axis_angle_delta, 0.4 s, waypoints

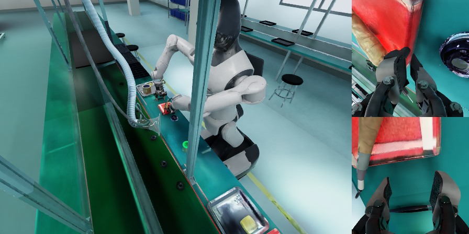R 238 -480 44, 6 34 -94, 98 -19 0, 59. L 235 -295 43, 7 -57 -82, -11 81 -57, 0. Camera 693 667 985, -35 -64 -69, -88 48 0

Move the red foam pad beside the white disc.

right position: -0.1 0.7 -3.0; rotation: -0.89 0.06 0.45 0.2; gripper: 5.9
left position: 0.1 -0.7 -2.8; rotation: 0.29 -0.01 0.96 0.3
